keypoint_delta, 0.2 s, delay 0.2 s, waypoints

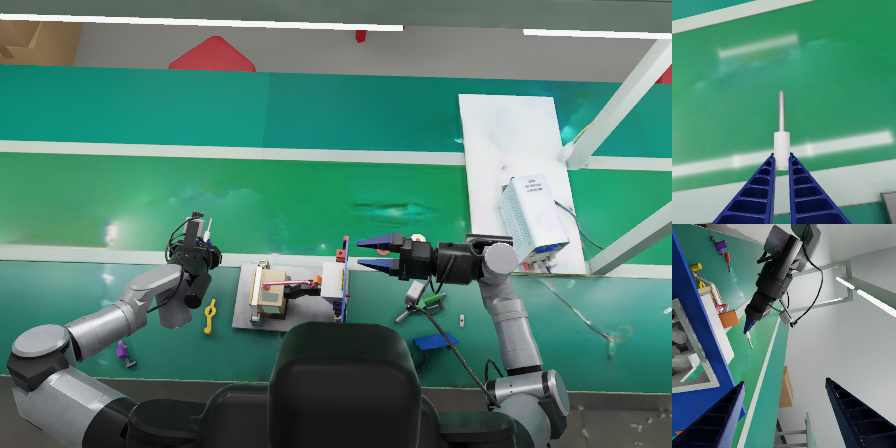R 67 962 363, -99 11 7, -9 -98 20, 69. L -327 1149 469, 1 66 75, 98 13 -14, 12. Camera 1227, 1 91 41, 100 -1 0

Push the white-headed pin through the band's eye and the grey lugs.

R501500500500503499499494502 L495491453516479512544477516
